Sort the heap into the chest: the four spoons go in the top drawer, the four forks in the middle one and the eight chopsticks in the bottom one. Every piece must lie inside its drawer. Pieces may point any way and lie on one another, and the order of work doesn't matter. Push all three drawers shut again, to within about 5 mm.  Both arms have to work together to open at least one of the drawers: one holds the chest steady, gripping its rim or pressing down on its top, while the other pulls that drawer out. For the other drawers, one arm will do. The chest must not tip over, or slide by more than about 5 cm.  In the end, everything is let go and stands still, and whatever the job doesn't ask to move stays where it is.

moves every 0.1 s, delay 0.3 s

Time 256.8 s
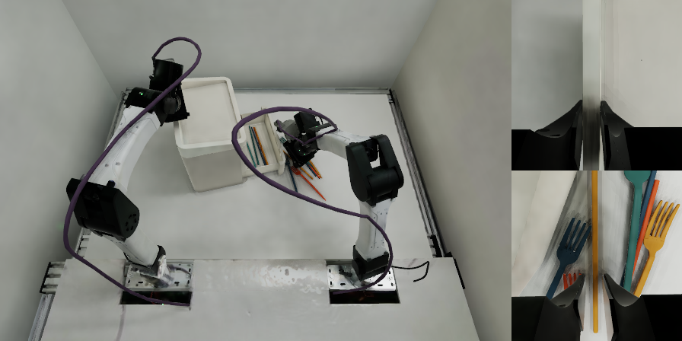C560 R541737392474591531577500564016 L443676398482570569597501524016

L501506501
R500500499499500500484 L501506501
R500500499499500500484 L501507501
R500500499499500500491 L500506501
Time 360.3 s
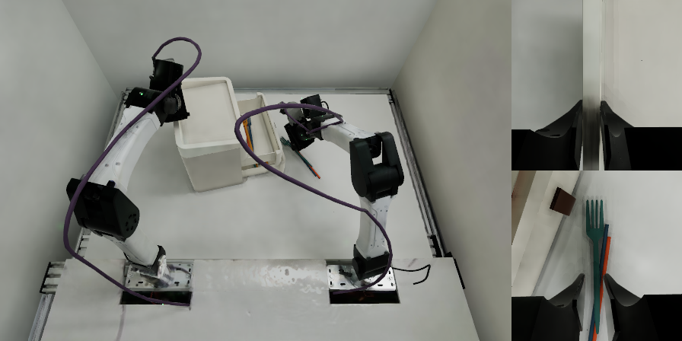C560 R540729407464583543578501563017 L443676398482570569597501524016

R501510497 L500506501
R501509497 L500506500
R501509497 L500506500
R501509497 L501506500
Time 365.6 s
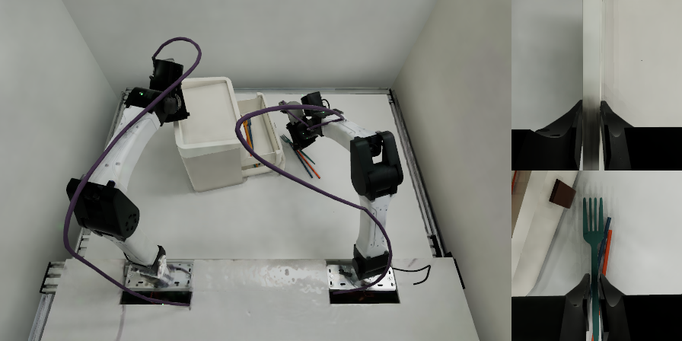C560 R541728405465586538578504563006 L443676398482570569597501524016

R500488503 L501506501
L501506500
R502503499 L501506501
R502503499 L500506501
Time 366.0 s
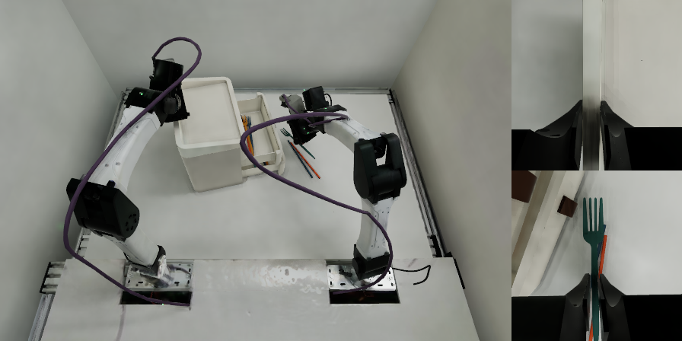C560 R540721407464583543577501563006 L443676398482570569597501524016

R501503500 L500506500
R501503500 L501506500
R501503500 L501506500
R501503500 L501506501
R501503500 L500506501
R501503500 L501506501
R501503500 L500506501
R493486507499507504495 L501506500
R485468514499514508495 L500506501
R478453520499520513495 L501506500
R475450522498525515495 L500506501
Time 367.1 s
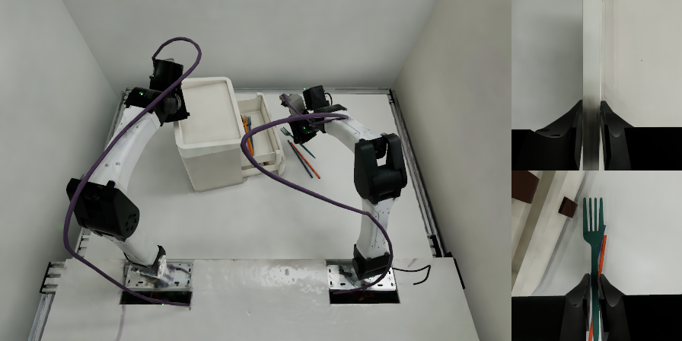C560 R540720407464583543577501563006 L443676398482570569597501524016

R472458517494526515495 L501506500
R470465513491527515495 L501506500
R465481508490524513495 L501506500
R462496503489521510495 L500506501
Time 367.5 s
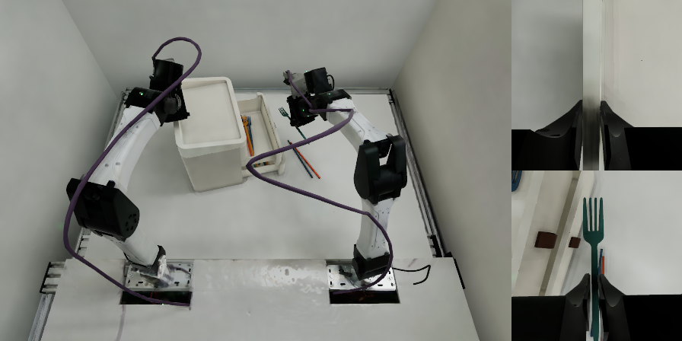C560 R535701415461575553585508551006 L443676398482570569597501524016

R461505499488519507495 L500506500
R458514496490514504495 L501506501
R457518493492511502495 L501506500
R458523490493509500495 L501506501
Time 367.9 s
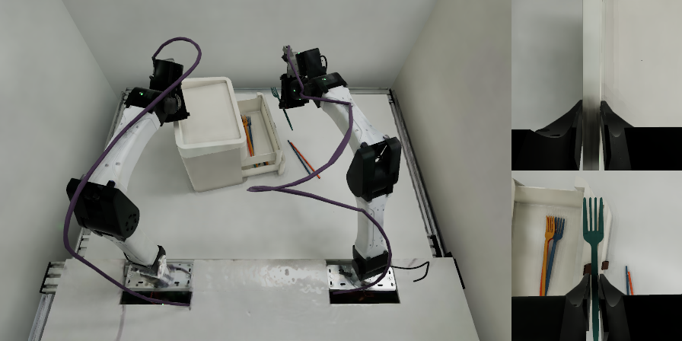C560 R526687419460569560591521537006 L443676398482570569597501524016

R460531492494508499495 L500506501
R462539495496507499495 L500506501
R471542498496507498495 L501506500
R480548502498506498495 L501506500
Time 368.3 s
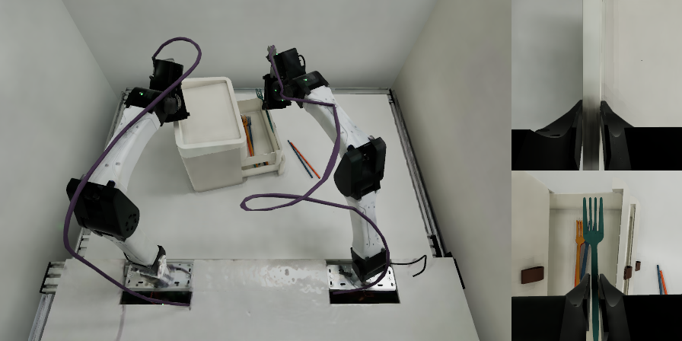C560 R510686416460571558592527529006 L443676398482570569597501524016

R487552506498506498495 L501506500
R491553506499506498495 L500506501
R492543507500505499495 L501506501
R491535508502504500495 L501506500
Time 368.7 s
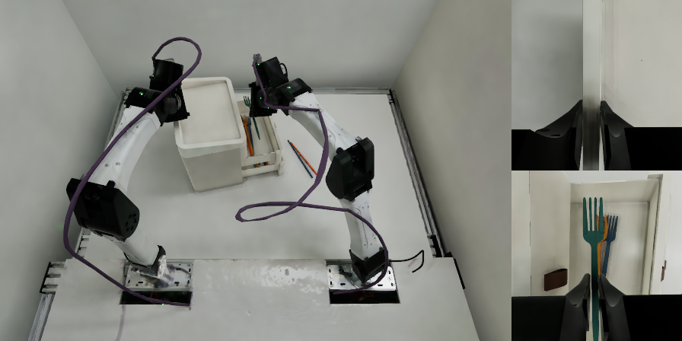C560 R501692413461572557592527528006 L443676398482570569597501524016

R490530507502504500495 L501506500
R492529506501504500495 L500506501
R493528505500504500495 L500506501
R494529504500503499495 L501506500
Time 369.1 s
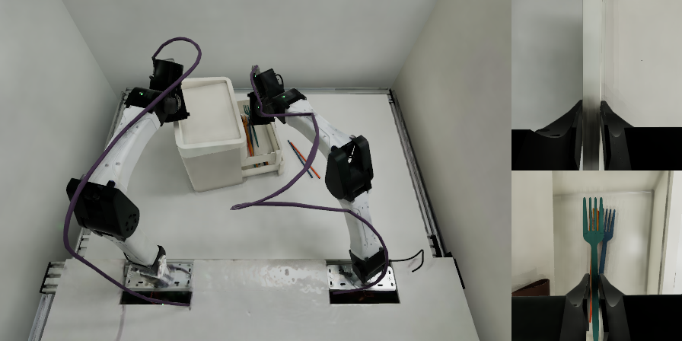C560 R501701413463574557593527526006 L443676398482570569597501524016

R495531503499503499495 L501506500
R495532502499503498495 L501506500
R495531502499503498495 L500506501
R496529502499503498514 L501506501
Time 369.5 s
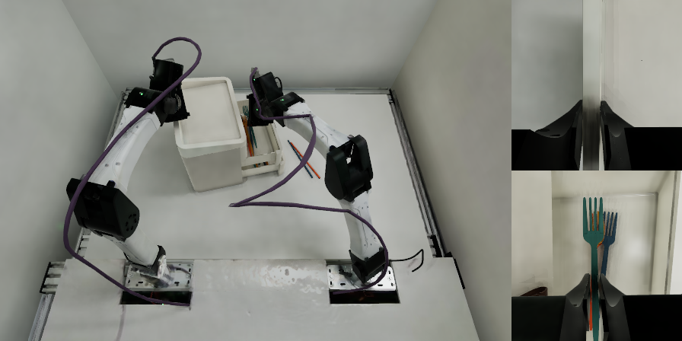C560 R500703413462572558593528526006 L443676398482570569597501524016

R496527502499503498511 L501506501
R497527501498503498509 L501506500
R497526501498503498500 L500506501
R498526501498503498500 L500506501
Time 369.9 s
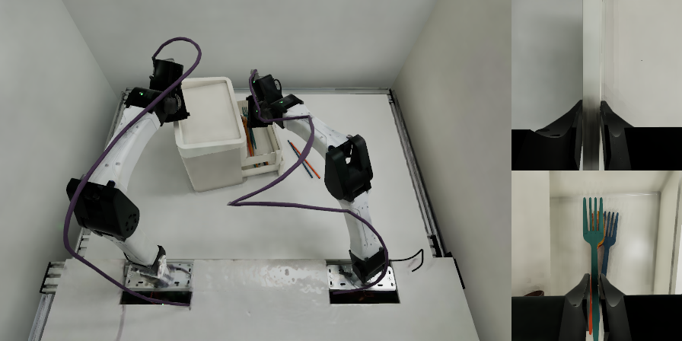C560 R499705414462572558592528526012 L443676398482570569597501524016

R498526501498503498500 L500506501
R498527501498503498500 L501506500
R498527500498503498500 L501506500
R498526500498503498500 L501506500
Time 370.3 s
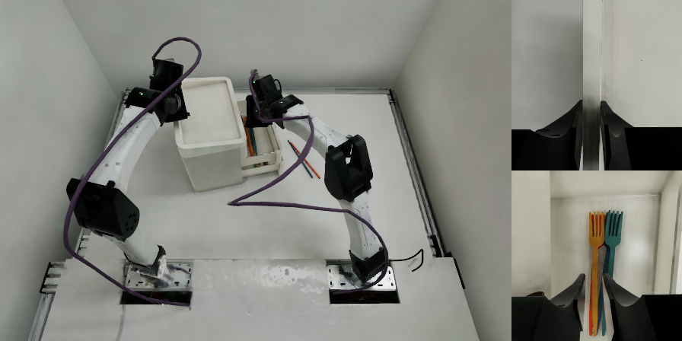C560 R499705414462572559592528526016 L443676398482570569597501524016

R498526500498503498500 L501506500
R498524501498503498500 L500506501
R498523501498503498500 L500506500
R498524500498503498500 L500506500
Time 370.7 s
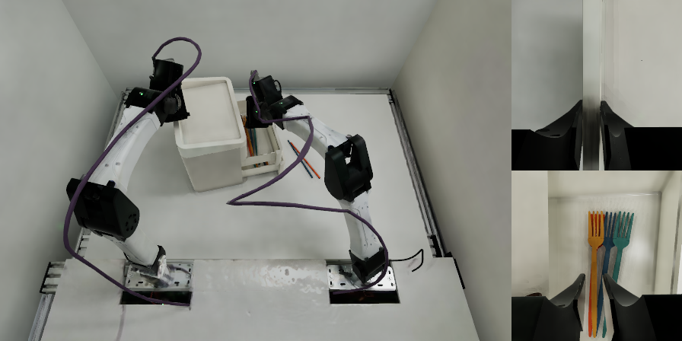C560 R499705414462572558592528526016 L443676398482570569597501524016

R498524500498503498500 L501506500
R498524501498503498500 L501506500
R498524501498503498500 L501506500
R498524500498503498500 L501506501
R498524500498503498500 L501506500
R498524500498503498500 L501506500
R498524501498503498500 L500506501
R498524501498503498500 L500506501
R498522500498503498500 L500506501
R498519500498503498500 L501506500
R498517500498503498500 L501506500
R498517500499502498500 L501506500
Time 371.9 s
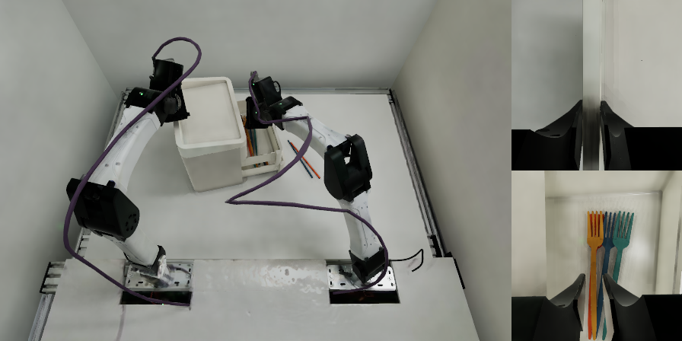C560 R499707414462572558593528526016 L443676398482570569597501524016

R499517500499502498500 L500506501
R499516501 L500506501
R499516501499502498500 L500506501
R499516500 L501506500
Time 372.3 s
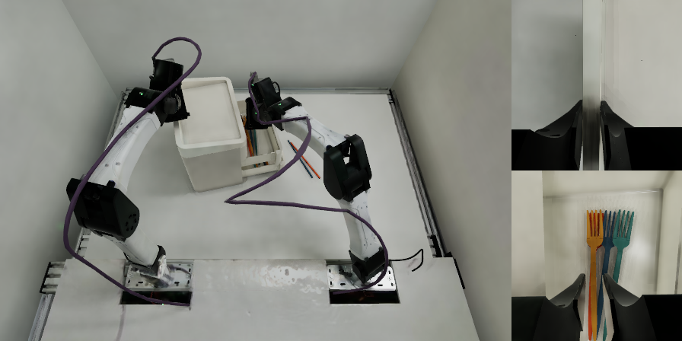C560 R499707414463572559593527525016 L443676398482570569597501524016

R499516500 L501506500
R499516500 L501506500
R501499501 L501506500
R503483502 L501506501
R508465503 L501506501
R513449504 L500506501
R527458506 L500506501
R540476505496501498500 L500506501
R547495504494501496500 L501506500
R551501502493499498500 L501506500
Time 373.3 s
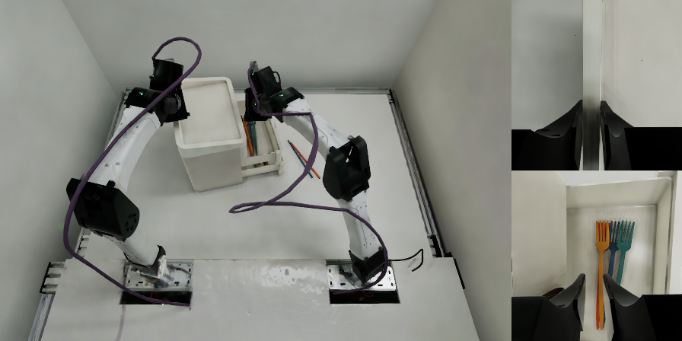C560 R498695415462570561593528525016 L443676398482570569597501524016

R547497501495497501500 L501506500
R543494498495495503500 L501506500
R537494493493492510500 L501506501
R532494488491490515500 L501506501
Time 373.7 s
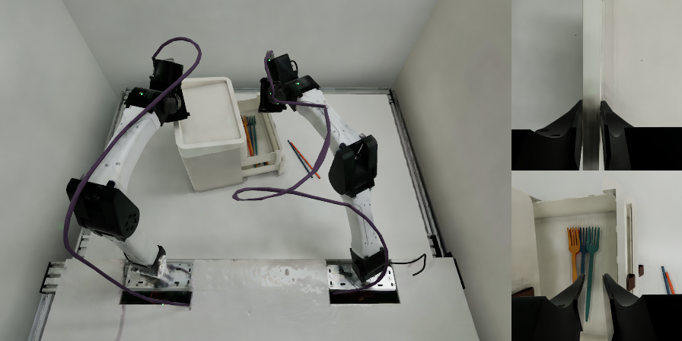C560 R512693420467573560594527519016 L443676398482570569597501524016

R522500481488488520500 L500506500
R513501479487487522500 L500506500
R503502477487487524484 L501506501
R497501477487487525484 L501506501
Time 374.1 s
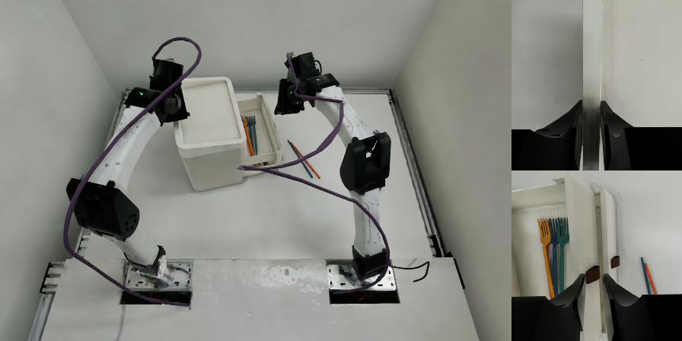C560 R526697420461576551592536518016 L443676398482570569597501524016

R495505476486487526491 L501506500
R495507476486487526500 L500506500
R495511477485487526500 L501506500
R496517477483488526500 L500506501
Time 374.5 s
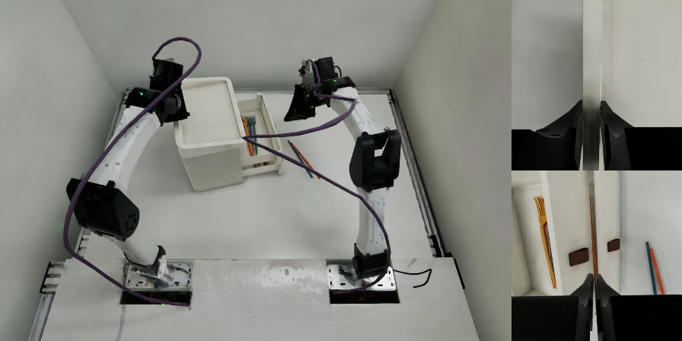C560 R531701415443573538582555517000 L443676398482570569597501524016

R484518478485490521500 L501506500
R472517477488491517500 L500506501
R459508479493493512500 L501506500
R449500481496495510500 L501506500
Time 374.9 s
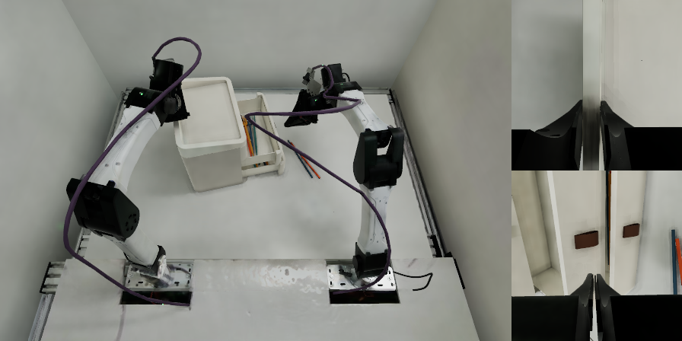C560 R531704411426563524567573514000 L443676398482570569597501524016

R457497485498496508500 L501506501
R459493486498498506500 L500506501
R460489488499499505500 L500506501
R465487490500500505500 L501506501
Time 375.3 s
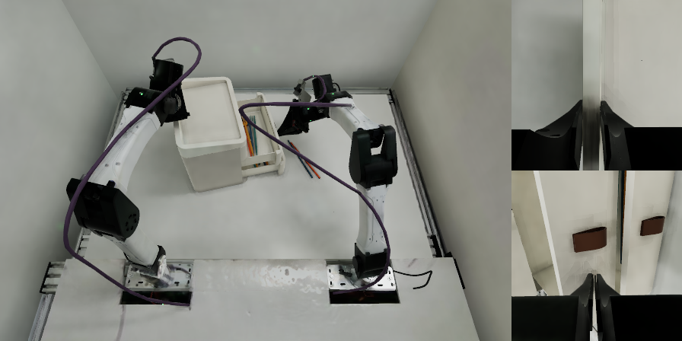C560 R521709406421559516561579512000 L443676398482570569597501525016

R460487489500500504500 L501506500
R461487488 L501506500
R464486490 L500506500
R474486492 L501506500
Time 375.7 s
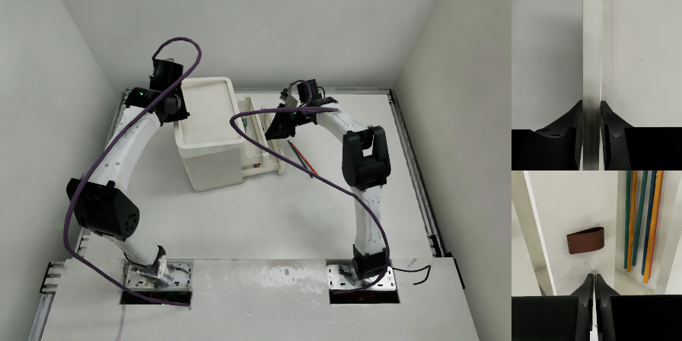C560 R510711403419557514558581511000 L443676398482570569597501525016

R478486493 L501506500
R482487494 L501506500
R483488495 L500506501
R483488494 L500506501
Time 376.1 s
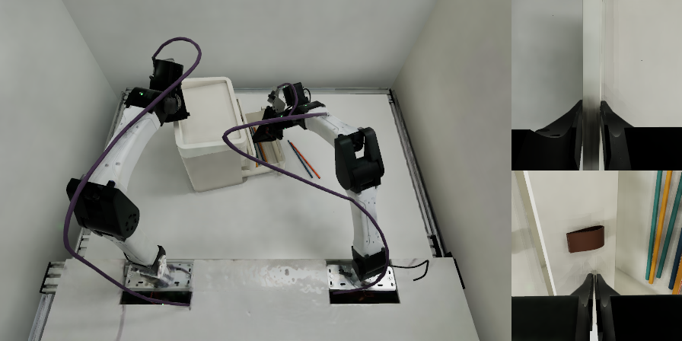C560 R500711400418556514558581511000 L443676398482570569597501525016

R483488494 L501506500
R485489494 L501506500
R486489495 L501506500
R486489495 L500506501
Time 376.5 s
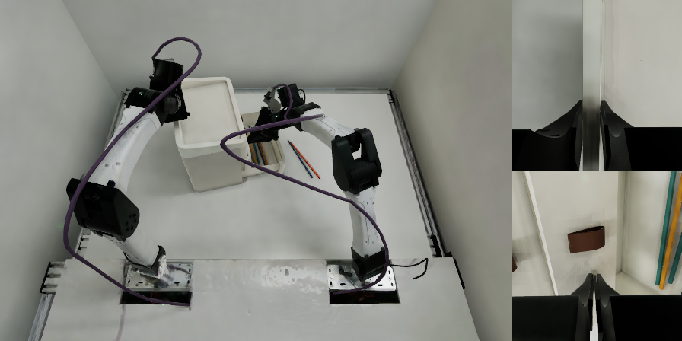C560 R496710400419556514558581510000 L443676398482570569597501525016

R486489495 L500506501
R489489496 L500506500
R489489495502498502500 L501506500
R489489495502498502500 L501506500
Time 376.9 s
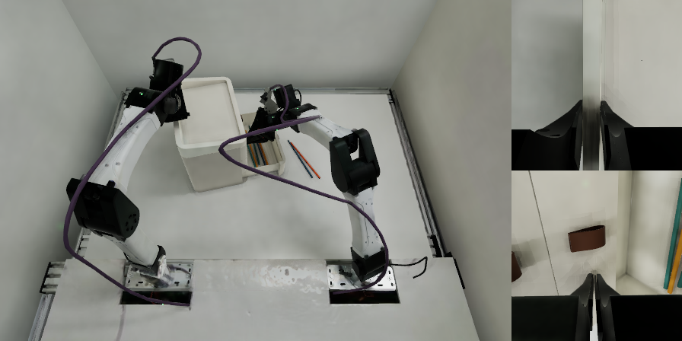C560 R494710399419557515558581510000 L443676398482570569597501525016

R489489495502497502500 L501506500
R489488495502497503500 L501506501
R489488494502497503500 L501506501
R489488494501497503500 L501506501
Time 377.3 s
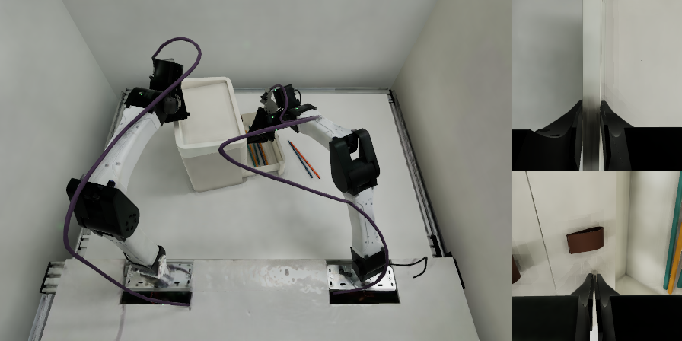C560 R494710399419557516559580509000 L443676398482570569597501525016

R489488494502497503500 L500506501
R489488494502497503500 L500506501
R489488494502497503500 L500506501
R489488495502497503500 L501506500
R489488495502497503500 L501506500
R490488495502497503500 L501506500
R490488495502497503500 L501506500
R490488495502497503500 L501506500
R490488495502497503500 L501506500
R490488495502497503500 L501506500
R490489495502497503500 L500506500
R490489495502497503500 L500506501
R504484498502497502500 L500506501
R519479502503497501500 L501506500
R531475504503497500500 L501506500
R532476504502497500500 L501506500
R543483504505496493514 L501506500
R554494505507496486511 L501506500
R550501502506497486509 L501507500
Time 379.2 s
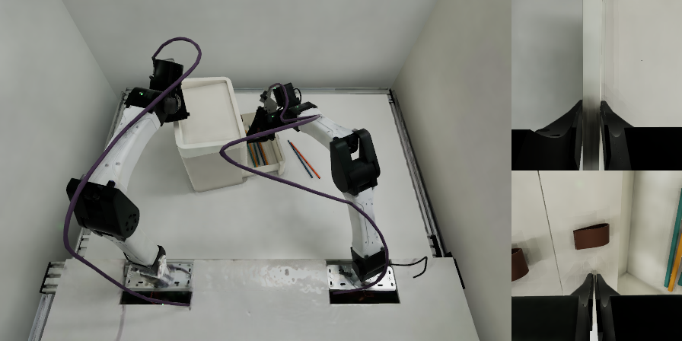C560 R495708399419557514558580512000 L443676398482570569597501525016

R554508500508497481500 L500506501
R556513499509496478500 L500506501
R561516500511496474500 L500506501
R565517501512495472500 L501506500
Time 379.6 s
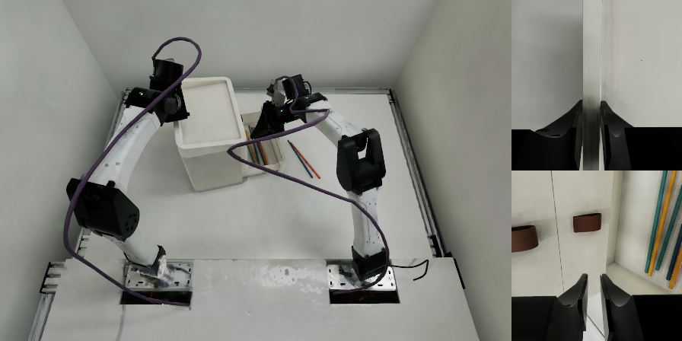C560 R503705400422561514562576520011 L443676398482570569597501525016

R568516502513495471500 L501506500
R570516501513495470500 L501506500
R570518499513495470500 L501506501
R572522496511495469500 L501506500
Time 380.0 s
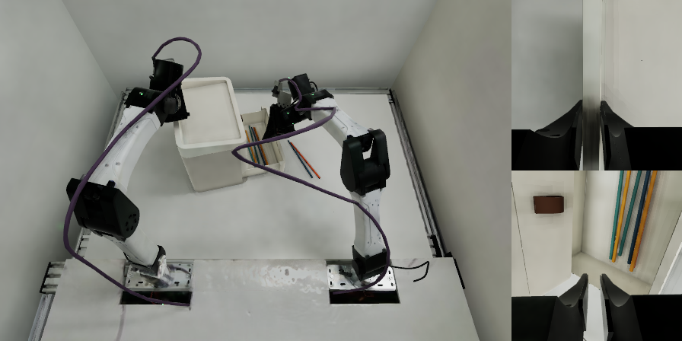C560 R514708400434573517574560531011 L443676398482570569597501525016

R572525495510496469500 L501506500
R572525497510496469500 L500506501
R568528498510497471500 L500506501
R560527502509497475500 L500506501
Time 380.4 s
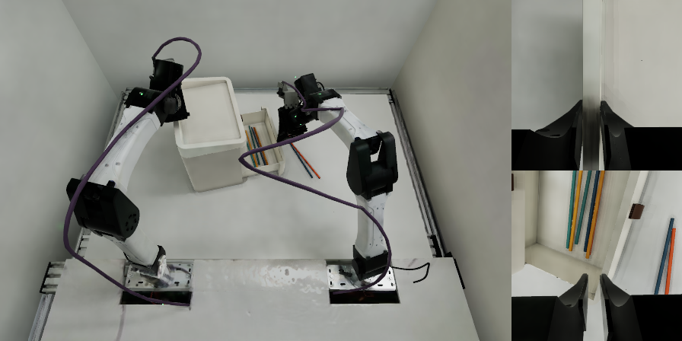C560 R526711400450583525582536544011 L443676398482570569597501525016

R552525504508498479500 L501506500
R543519505506499484500 L501506500
R535518504504501488500 L501506500
R530515503503502492500 L501506500
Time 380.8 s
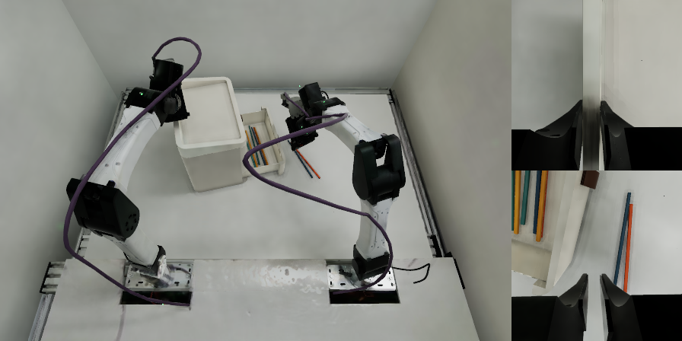C560 R538717398466589529585516550011 L443676398482570569597501525016

R526514502502502494500 L500506500
R525514500501502494500 L500506501
R524513500500503495500 L500506501
R524513500499503495500 L501506501
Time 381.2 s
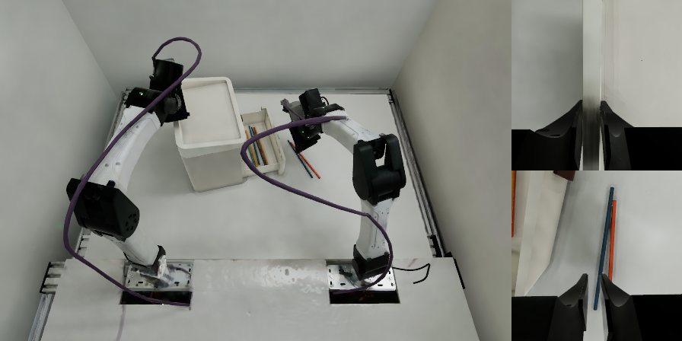C560 R542723399473591533584505553011 L443676398482570569597501525016

R524515499499503495500 L501506500
R524517498498503495500 L501506500
R525517496497503494500 L501506500
R525514496497503494500 L501506500
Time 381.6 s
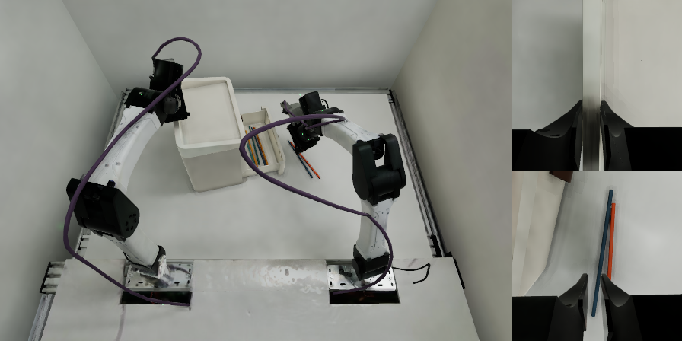C560 R542725399473590535584504554011 L443676398482570569597501525016

R525513496497503494500 L501506501
R525513496497503495500 L501506501
R525513495496503495500 L500506500
R524513495496503495500 L500506501
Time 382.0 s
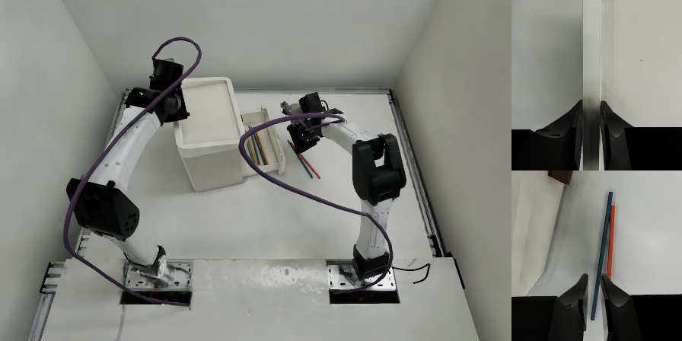C560 R542726400473589536584504554011 L443676398482570569597501525016

R525512495496503494500 L500506501
R525512495496503494500 L501506500
R525512495496503494500 L501506500
R524512495496503494500 L501506500
R524512495496503494500 L501506501
R524512495496504494500 L501506501
R524512495496503495500 L501506500
R524512495496503495500 L500506500
R524512495496503495500 L501506501
R524512495496504494500 L500506501
R524512495496504494500 L501506500
R524512495496504494500 L500506500
R524512495496503495500 L501506500
R524512495496503495500 L501506500
R524512495496503495500 L501506500
R524512495496503495500 L501506500
R524512495496503494500 L500506501
R524512495496504494500 L500506501
R524512495496504494500 L500507501
R524512495496503495500 L501506500
R530515497496503495500 L501506500
R535518499496504495500 L501506500
R539520501496504494500 L501506500
R536520499495503495500 L501506500
R530524496495502495500 L501506500
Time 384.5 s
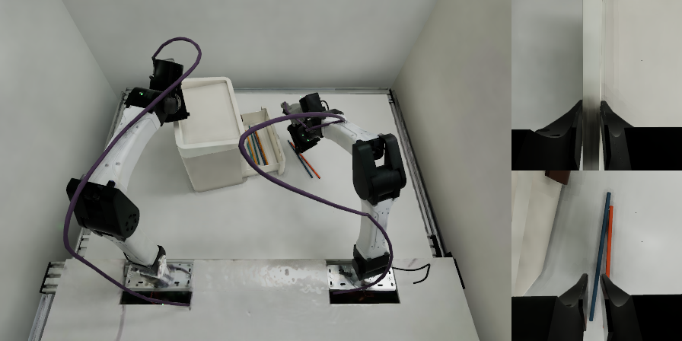C560 R543726400473589537584503554011 L443676398482570569597501525016

R525526494494502495500 L500507501
R523529493494502495500 L500506501
R523529492494502495500 L500506501
R523531491493502495500 L501506500
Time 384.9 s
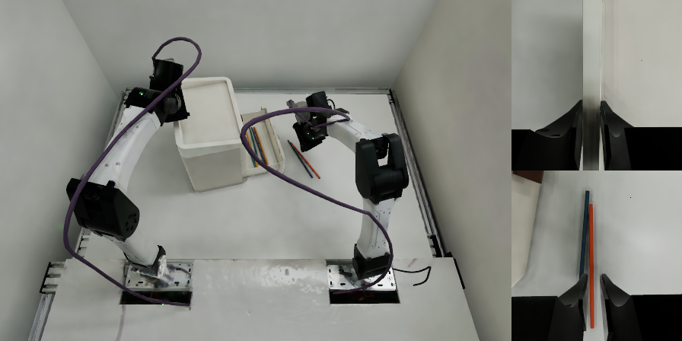C560 R547726402474589539585502553011 L443676398482570569597501525016

R523532491493502495500 L501506500
R523532491493502495500 L501506500
R523530491493503496500 L500506501
R523527491493503496500 L501506500
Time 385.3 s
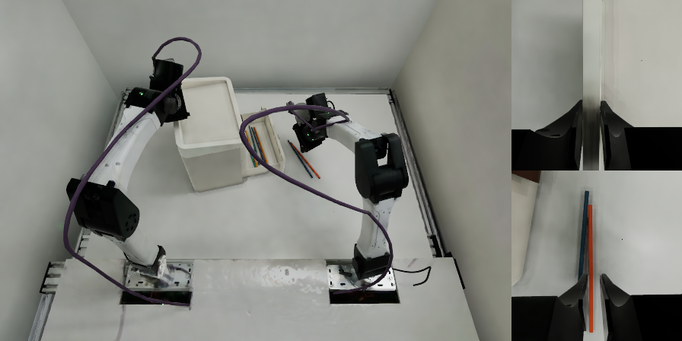C560 R547728403474588539585501553011 L443676398482570569597501525016

R522524492493503496500 L501506500
R522523492493503496500 L501506500
R522523491493503495500 L500506501
R522523491493503496500 L500506500
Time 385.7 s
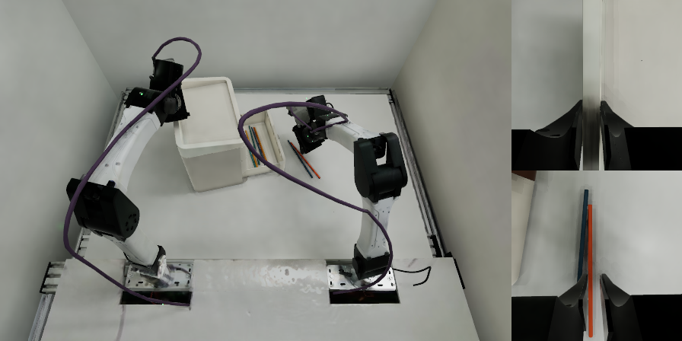C560 R548730403474588539585501553011 L443676398482570569597501525016

R522523491493503496500 L501506500
R522523491493503496500 L501506500
R522523490493503495500 L501506501
R522523490493503495500 L500506500
R520521490493502496500 L501506500
R517516492495502496500 L501506500
R516514493495501496500 L501506500
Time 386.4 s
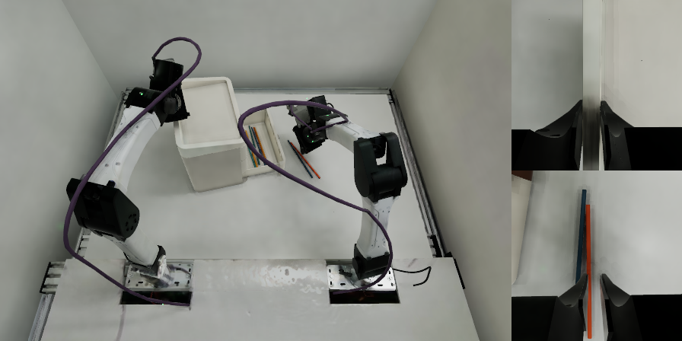C560 R548731403475589539585501553011 L443676398482570569597501525016

R516514493495501496500 L500506501
R516514493495501496500 L500506501
R516514493495502496500 L500506501
R516514493495502496500 L501506500
R514513493495502497500 L501506500
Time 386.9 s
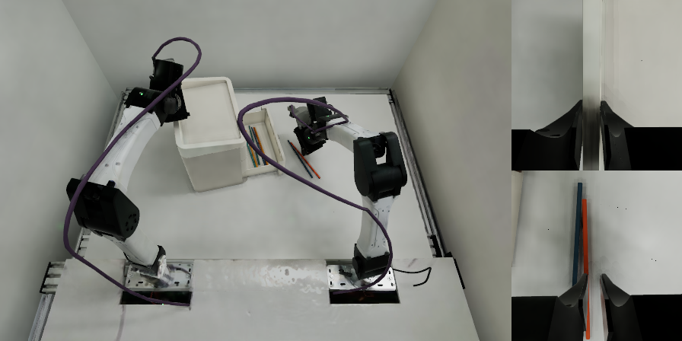C560 R549732402475589538585501553011 L443676398482570569597501525016

R512511493496501497500 L501506500
R511510492496501497500 L501506501
R510510492496501497500 L501506500
R510510493496501497500 L501506500
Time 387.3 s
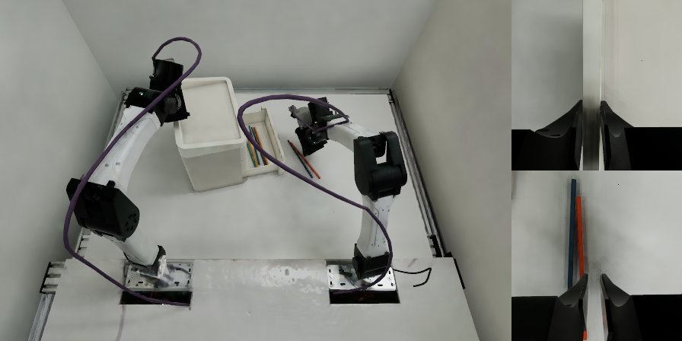C560 R550733402476590537585501552011 L443676398482570569597501525016

R510509493496501497500 L500506501
R510509493496501497500 L500506501
R510509493496501497500 L500506500
R508510492496501497500 L501506500
R506511491496501497500 L501506500
R504511490496501497500 L501506500
R502511489496501498500 L501506500
R501511490497502498500 L500507500
R499511491497502498500 L500506501
R499512493 L500506500
